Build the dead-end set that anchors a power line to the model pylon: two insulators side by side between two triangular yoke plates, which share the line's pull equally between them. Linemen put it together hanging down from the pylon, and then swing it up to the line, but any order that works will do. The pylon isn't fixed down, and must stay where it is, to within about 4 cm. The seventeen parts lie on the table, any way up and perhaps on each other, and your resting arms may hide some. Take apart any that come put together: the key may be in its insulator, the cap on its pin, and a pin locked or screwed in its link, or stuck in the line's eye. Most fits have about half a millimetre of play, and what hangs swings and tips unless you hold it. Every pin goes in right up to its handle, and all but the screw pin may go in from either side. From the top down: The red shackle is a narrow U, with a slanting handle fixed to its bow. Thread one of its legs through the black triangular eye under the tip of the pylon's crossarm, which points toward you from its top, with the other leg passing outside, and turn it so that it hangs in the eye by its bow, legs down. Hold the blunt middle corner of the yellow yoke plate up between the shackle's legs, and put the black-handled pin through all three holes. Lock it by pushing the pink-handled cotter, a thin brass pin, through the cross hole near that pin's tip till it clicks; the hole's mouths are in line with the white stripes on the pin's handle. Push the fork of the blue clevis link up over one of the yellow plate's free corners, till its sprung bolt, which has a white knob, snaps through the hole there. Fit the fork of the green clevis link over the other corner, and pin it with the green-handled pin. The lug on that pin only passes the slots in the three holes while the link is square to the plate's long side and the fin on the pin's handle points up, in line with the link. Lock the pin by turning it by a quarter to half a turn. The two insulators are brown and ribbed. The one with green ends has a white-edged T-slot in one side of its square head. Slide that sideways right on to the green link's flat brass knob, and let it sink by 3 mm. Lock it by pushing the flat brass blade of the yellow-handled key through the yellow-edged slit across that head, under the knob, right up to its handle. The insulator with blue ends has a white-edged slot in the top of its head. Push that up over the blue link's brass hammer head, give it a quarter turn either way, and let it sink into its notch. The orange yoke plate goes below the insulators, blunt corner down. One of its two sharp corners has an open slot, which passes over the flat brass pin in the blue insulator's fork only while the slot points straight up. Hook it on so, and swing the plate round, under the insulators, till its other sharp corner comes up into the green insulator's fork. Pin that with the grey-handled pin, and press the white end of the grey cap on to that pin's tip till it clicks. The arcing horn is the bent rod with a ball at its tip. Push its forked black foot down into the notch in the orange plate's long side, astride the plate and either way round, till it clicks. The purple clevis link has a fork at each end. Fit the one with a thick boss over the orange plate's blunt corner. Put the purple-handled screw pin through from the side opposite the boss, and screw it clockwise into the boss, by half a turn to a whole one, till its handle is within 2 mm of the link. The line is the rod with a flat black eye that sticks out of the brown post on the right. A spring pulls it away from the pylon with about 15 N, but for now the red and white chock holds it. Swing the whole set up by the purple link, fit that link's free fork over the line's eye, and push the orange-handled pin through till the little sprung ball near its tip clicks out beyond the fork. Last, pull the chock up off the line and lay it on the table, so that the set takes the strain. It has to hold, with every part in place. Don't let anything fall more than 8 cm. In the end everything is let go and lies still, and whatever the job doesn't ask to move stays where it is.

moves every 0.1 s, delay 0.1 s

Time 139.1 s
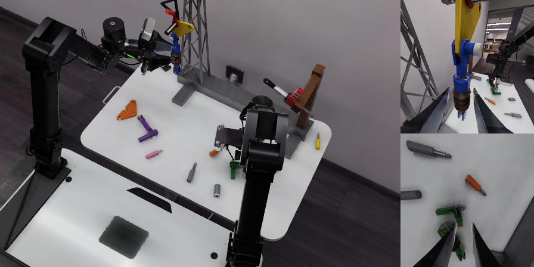C555 R533793440480596518516485598027 L485744492599503486486495401044

R501504495500492503500
R501503494500492502500
R501504494500492502500
R499503495500495503500
R497502497499497503500
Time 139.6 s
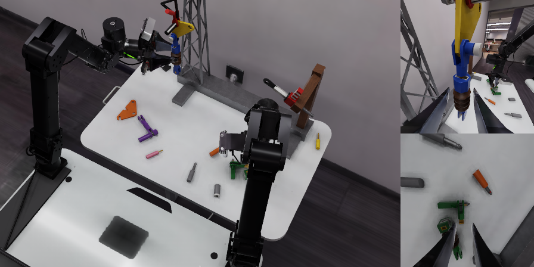C555 R535795438478596517504484599027 L485744492599503486486495401044

R496500498499499503500
R496500499499499503500
R496500499500500503500
R496500499500500503500
R497500499
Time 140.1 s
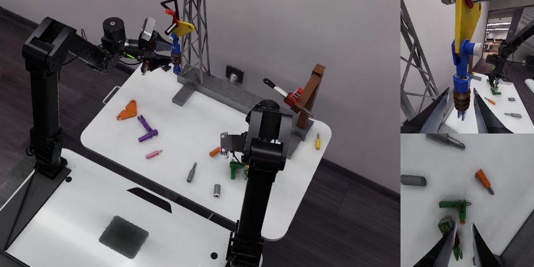C555 R535795438477596516503484599027 L485744492599503486486495401044

R498500500
hold
hold
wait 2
R499508500497500503496
R498514500495500505500
